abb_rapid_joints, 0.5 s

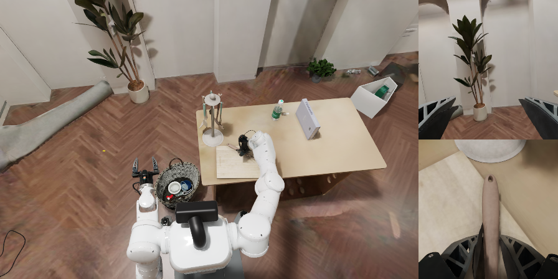R joints -30 -60 33 -31 11 22 58, 601 -252 24, 28 38 -88, 80 -61 0, 20. L joints 109 -82 -99 -108 -4 -3 1, 491 317 179, 99 12 4, 12 -99 -11, 79. Camera -145 -42 1377, 53 -1 -85, -5 -100 -2
T_ROB_R: MoveAbsJ [-30.5,-60.4,33.4,-31.4,10.7,21.8,58.4], vmax, fine, tool0;
T_ROB_R: g_MoveTo 19.7;
T_ROB_L: MoveAbsJ [109.0,-81.9,-99.4,-107.9,-4.3,-3.5,0.7], vmax, fine, tool0;
T_ROB_L: g_MoveTo 79.2;

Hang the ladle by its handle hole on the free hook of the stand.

T_ROB_R: MoveAbsJ [-30.1,-60.7,33.3,-30.7,10.6,21.6,58.6], vmax, fine, tool0;
T_ROB_R: g_MoveTo 0.0;
